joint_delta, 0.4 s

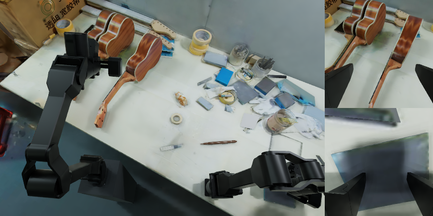R joints -85 96 52 -45 0 -64, 21 -498 16, 0 -2 -100, -36 -93 2, 56. L joints 1 69 74 -44 0 1, 352 238 289, 77 2 -63, 2 -100 -1, 86. Camera -102 -23 828, 47 3 -88, 10 -99 2

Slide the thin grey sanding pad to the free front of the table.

R520449442504501541501
